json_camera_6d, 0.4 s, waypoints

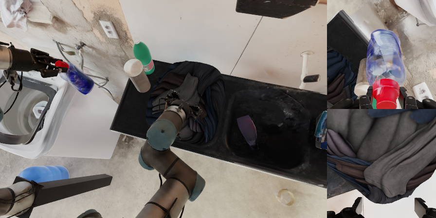R 103 -47 719, 36 -40 84, -82 -57 8, 87. L -419 -178 701, 53 -8 84, -59 -74 30, 45. Camera 960, -13 -30 -94
{"right": {"position": [0.103, -0.047, 0.719], "rotation": [-0.445, 0.721, 0.532, -0.819, -0.567, 0.083], "gripper": 0.087}, "left": {"position": [-0.419, -0.178, 0.701], "rotation": [-0.605, 0.663, 0.442, -0.594, -0.745, 0.303], "gripper": 0.045}}

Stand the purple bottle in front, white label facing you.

{"right": {"position": [0.158, 0.006, 0.686], "rotation": [-0.588, 0.608, 0.534, -0.696, -0.716, 0.049], "gripper": 0.088}, "left": {"position": [-0.419, -0.178, 0.701], "rotation": [-0.605, 0.663, 0.441, -0.595, -0.745, 0.303], "gripper": 0.005}}
